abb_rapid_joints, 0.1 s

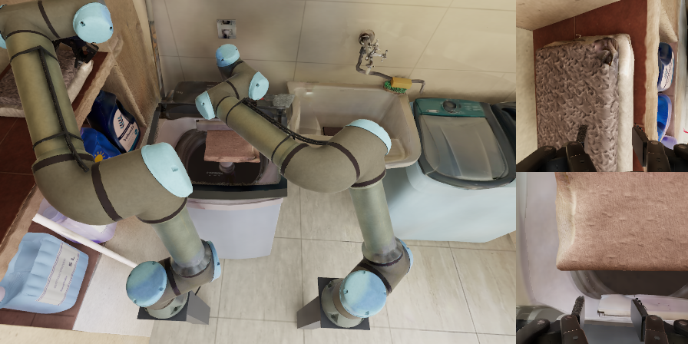R joints -46 -127 -61 -83 81 45, 655 82 201, 10 -11 -99, 1 99 -11, 50. L joints -64 -100 -61 -91 120 214, 545 576 526, 2 56 -83, -3 -83 -56, 50. Camera -138 5 1059, 53 0 -85, 4 -100 2
T_ROB_R: MoveAbsJ [-45.9,-126.7,-60.5,-83.5,81.0,45.0], vmax, fine, tool0;
T_ROB_R: g_MoveTo 50.4;
T_ROB_L: MoveAbsJ [-63.6,-99.9,-61.5,-91.3,119.8,213.6], vmax, fine, tool0;
T_ROB_L: g_MoveTo 49.6;

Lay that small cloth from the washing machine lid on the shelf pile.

T_ROB_R: MoveAbsJ [-56.0,-125.8,-62.8,-82.2,81.1,34.7], vmax, fine, tool0;
T_ROB_R: g_MoveTo 49.9;
T_ROB_L: g_MoveTo 49.5;
